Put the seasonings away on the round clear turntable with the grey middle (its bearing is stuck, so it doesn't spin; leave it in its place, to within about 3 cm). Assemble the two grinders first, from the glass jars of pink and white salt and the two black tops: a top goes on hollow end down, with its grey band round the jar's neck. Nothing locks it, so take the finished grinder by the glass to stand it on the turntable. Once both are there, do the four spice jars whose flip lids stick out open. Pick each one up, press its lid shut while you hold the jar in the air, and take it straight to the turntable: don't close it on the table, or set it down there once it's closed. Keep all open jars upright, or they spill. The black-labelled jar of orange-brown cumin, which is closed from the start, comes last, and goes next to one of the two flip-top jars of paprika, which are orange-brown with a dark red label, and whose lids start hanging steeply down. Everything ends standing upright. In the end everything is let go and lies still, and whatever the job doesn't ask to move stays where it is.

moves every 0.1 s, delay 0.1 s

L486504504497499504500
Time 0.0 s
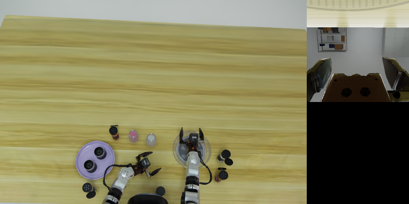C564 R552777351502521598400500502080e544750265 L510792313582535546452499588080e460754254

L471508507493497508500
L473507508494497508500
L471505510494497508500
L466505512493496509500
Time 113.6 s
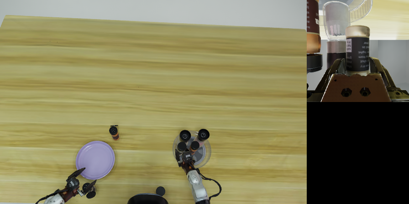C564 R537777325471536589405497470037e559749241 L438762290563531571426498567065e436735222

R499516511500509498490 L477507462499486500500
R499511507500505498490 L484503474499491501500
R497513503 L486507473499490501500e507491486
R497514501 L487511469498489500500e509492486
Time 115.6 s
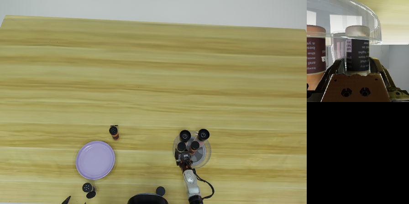C564 R538790329481537591402498480037e552753246 L427773265533530590406499535065e446735212

R497499500 L501501494
L500501497
L500501498
hold
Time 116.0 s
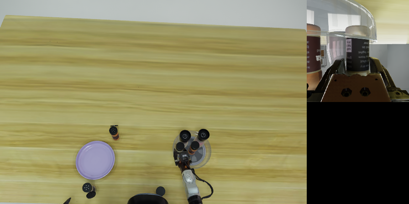C564 R537790329480536591402498479037e551753246 L427773264532531589406499534065e446734211

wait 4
R500501500500500500514 L501505504
R500501500500500500513 L503509508
R500501500500500500511 L505513511
L506514512
R502499487500493500500 L506515513
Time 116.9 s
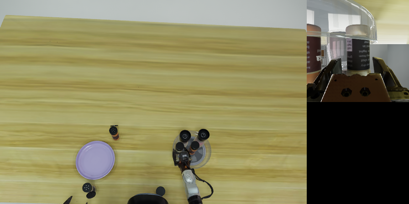C564 R537790329480536591402499479048e552753245 L427776266532531590406499533065e446736213

R505497476500487500500 L506516514
R505494468501482500500 L507517515
R503491468502482502500 L507518515
R501490468502482502500 L507517514
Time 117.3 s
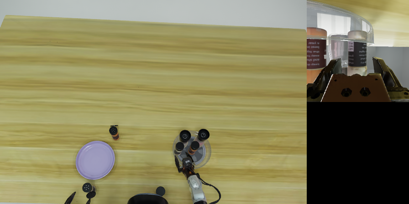C564 R539790318464537585408501461048e557750240 L429782272531531590406499533065e447740217

R500488469502482503500 L507516514
R492484480502483502500 L507515513
R487483490501486502500 L507514512
R484485495500489502500 L506512510
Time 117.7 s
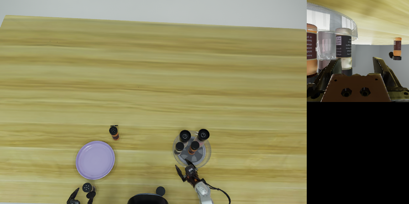C564 R537786310448535578417501444048e562747236 L431786276531532590406499533065e447743221

R489493496499494501500 L505508507
R492493499499495501500 L504506506
R493494500500495501500 L504505507
R493494500499495501500 L505505507
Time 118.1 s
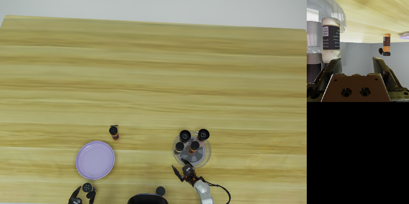C564 R532783309440535572423501436048e564745236 L432789278531532589406499533065e447745224

R494494500499496501500 L505505507
R495494500499496501500 L505505507
R495494500500496501500 L505505507
R495494500500496501500 L505504506
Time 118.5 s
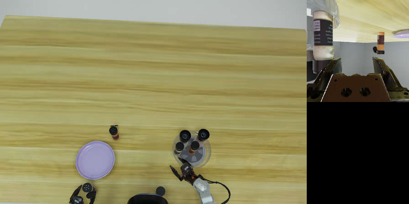C564 R529781309435535568428500430048e565745237 L432791279531532589406499533065e447746226

R497496500 L504503505
R500498501 L504502505
R501499501 L504501504
R502499501 L504500504
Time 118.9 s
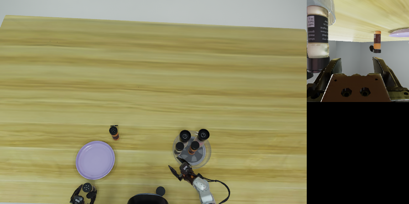C564 R528780309433534566430501428048e565745238 L432792280531532589405499533065e447747227

R502499500 L504500504
R502499501 L504500504
R502499501 L503500503
R503500500 L501500502
R502500500
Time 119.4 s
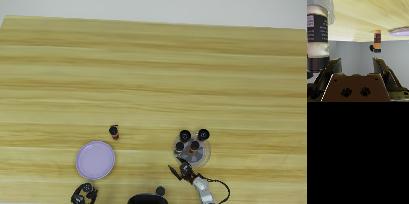C564 R528780309433534566430500429048e565745238 L433792281532532589406499534065e447747227

hold
hold
hold
R499498497500498500460 L500499500500501500460
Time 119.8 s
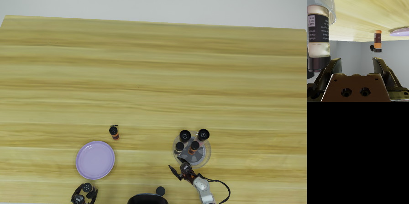C564 R528780309433534566430500429048e565744238 L433792281532532589406500534065e447747228

R498496494500496500460 L500499500500501500460
R496494492500494500466 L499499500500500500460
R495494492500494500485 L499500501500500500464
R494494493500494500500 L499500501500500500464
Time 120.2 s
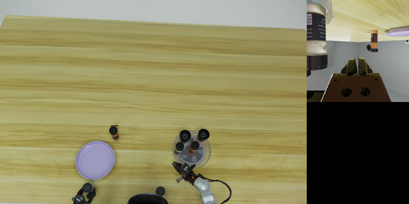C564 R528778307430535562434500425000e566743237 L434792281533532589406500534037e446747227

R494494492500494500500 L499500500500500500464
R495494492500494501500 L501485501500505500490
R495495492500494501500 L503470502500510500490
R496496495500496501500 L504471505501510500490
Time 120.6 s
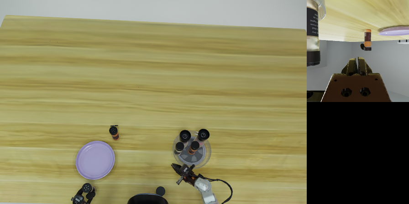C564 R526777305426535558438500421000e567742237 L433789280535533587407500537037e446746226

R496496496501497500500 L518483513502510499490
R497496496500497500500 L529494516501511499490
R497496495500496500500 L537497516500514500490
R497496495500496501500 L539499515500515500490
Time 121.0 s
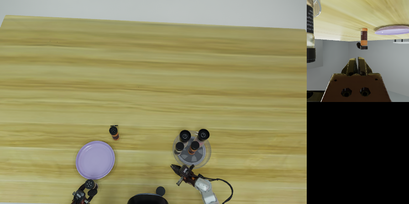C564 R526775303424535555441500419000e568741237 L440783284547532582413500550037e444743222

R496496495500496501500 L540499515500515500490
R496496495500496500500 L540499516501514500490
R496495495501496500500 L541498516501514500490
R496496494500496500500 L541498516501514501490
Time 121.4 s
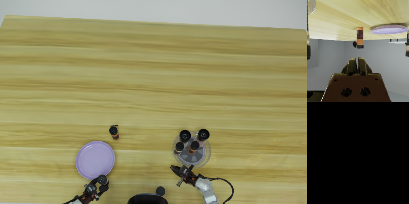C564 R525774302421535551446500416000e569740237 L455783289562532571425500566037e445744224

R497496494500496501500 L541498515500515501490
R497495494500495501500 L541498515500515500490
R497495494500495501500 L541498515500515500490
R496495494500496500500 L541497514501514500490
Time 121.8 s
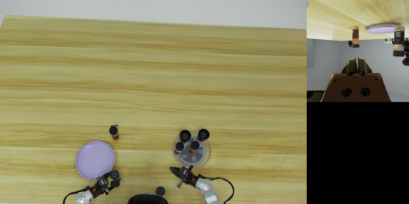C564 R524773300419535547449499414000e570739237 L466783293573533561436500577037e445746228

R496494494501496500500 L542497513501514500490
R496494494500495500500 L542496513501515500490
R496495494500495501500 L541496513501515500490
R496494494500495501500 L542495512500510500490
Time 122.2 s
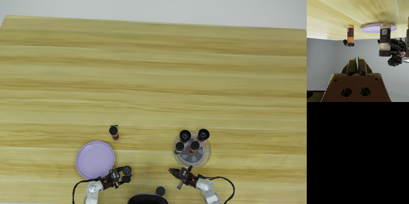C564 R523771298417534543454500411000e571738237 L480782298582533548450500586037e446749234

R496493493501494501500 L543495512500506500490
R496493493501494500500 L542494513501504500490
R495493493501494500500 L542493514502503500490
R495493493500494501500 L540492512
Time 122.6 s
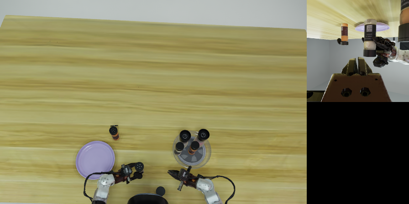C564 R522769295414534537460500408000e572737237 L494782302585533541456501590037e450752240

R496494493500495501500 L536492511
R497495494500496500500 L529492509
R497495495500496500500 L525492508
R497496495500496500500 L522492507
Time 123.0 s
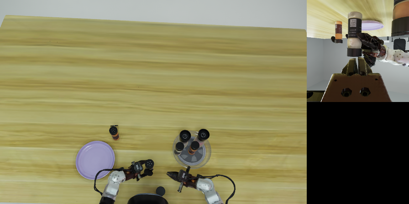C564 R520767293411534532466500406000e573736237 L505781305585534540457501590037e455754243

R497497496500497501500 L520492507
R498497497500497500500 L517492506
R498497497 L515492505
R498497497501497500500 L514492505
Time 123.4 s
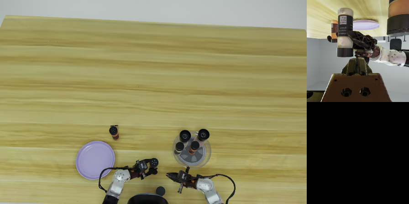C564 R520767291411534529469500405000e573735237 L509780306585535540457501590037e458754245

R498497498 L514492505
R498498498500498501500 L514492505503501499490
R498498498 L513492505
R499498499 L510493504
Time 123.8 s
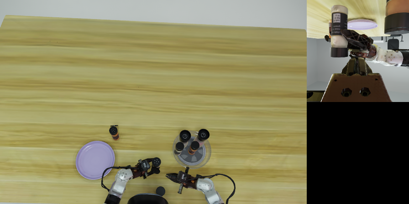C564 R519766291410534527471499404000e573735237 L511780306585535541456501590037e459755245

R499498500 L507493503
L506493502
L506493502
L507493502
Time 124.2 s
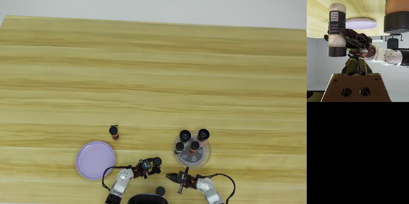C564 R519766291410533527471499404000e573735237 L512780307585535541457501590037e459755246

L505494502
L503495502
L502497501
L501498501
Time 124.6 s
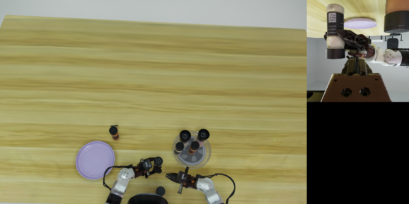C564 R519766291410533527471499404000e573735238 L513779307585533540457500590037e460755246

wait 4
R489504503501497500500
R478508506501494500500
R474512506500496499500
R476514503498498498500
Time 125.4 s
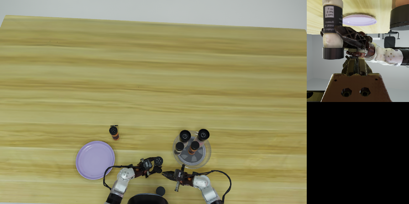C564 R514765293408531523476501403000e572738240 L513778307585533541457499590037e460755246

R483502502
R489490501
R495481503
R499477508
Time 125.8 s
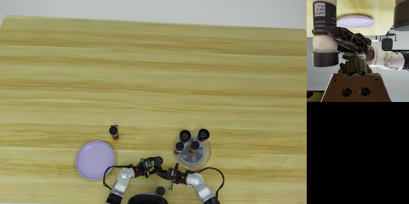C564 R508765293408533521478500403000e570740244 L513778307585533541457499590037e460755246

R501479515
R502483519
R503491523
R504497525
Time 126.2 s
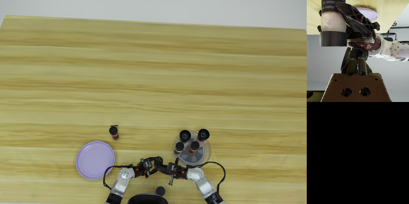C564 R508758298408533521478501402000e571738248 L513778307585533541457499590037e460755246

R503504523
R501508519
R501513514
R501515511
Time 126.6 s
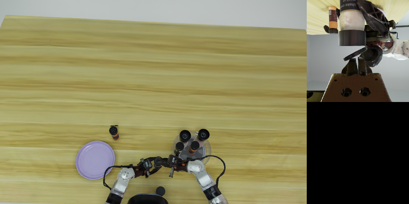C564 R509759306408532521477499403000e569739254 L513778307585533541457499590037e460755246

R501514507
R500510504
R501508502
R501506501 L501498500
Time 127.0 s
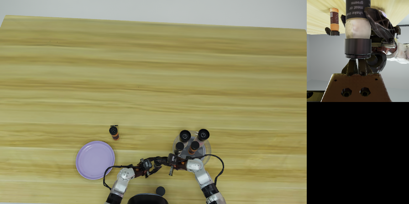C564 R509762307407531521478500403000e568740255 L513779307585534541457500590037e460755246

R505496500 L501497500
R509487498 L501498500
R513485498 L500498500
R511487498
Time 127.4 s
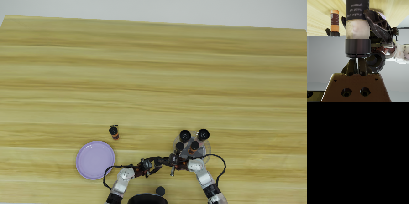C564 R511760306408534521478500403000e569739254 L514778307586532541458499591037e460755246

R510490499 L499502500
R509493499 L499503500
R508493500 L499502500
R507493500
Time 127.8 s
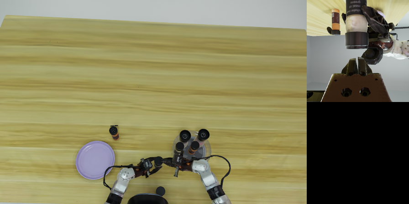C564 R514758305408534521477499403000e572737252 L514778307585533541458499591037e460755246

R508493500
R507494500
R505495501
R502497502
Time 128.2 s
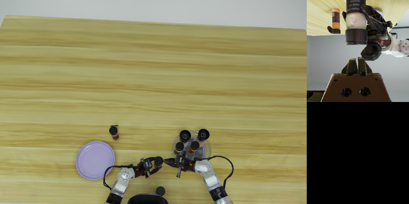C564 R516756304408534521477499403000e573736251 L514778307585533540457499590037e460755246

R502498502
R501498502
R501498502
R501499502
hold
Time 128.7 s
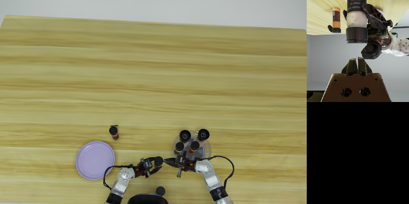C564 R517756304408533522477500403000e573735251 L514778307585533540457499590037e460755246

hold
hold
R498505500500500497540
R495510500499500495540
R492515500498499492540
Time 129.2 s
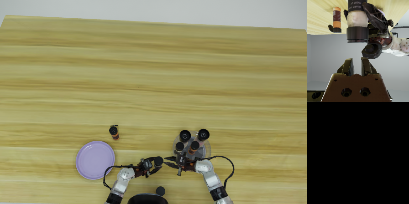C564 R516756305408534522477500403020e573736251 L514778307585533540457499590037e460755246

R490516501498499491536
R490516501498499491523
R491516501498499492510
R492514501498498492500
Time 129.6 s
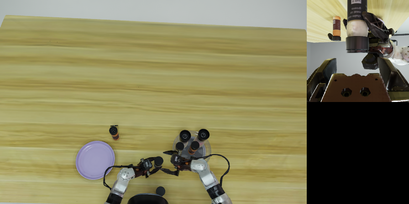C564 R513761305412543520477499403065e571736254 L514778307585533540457499590037e460755246

R493513501498498493500
R496510500499499495500
R496509500499500496500
R496508501500500496500
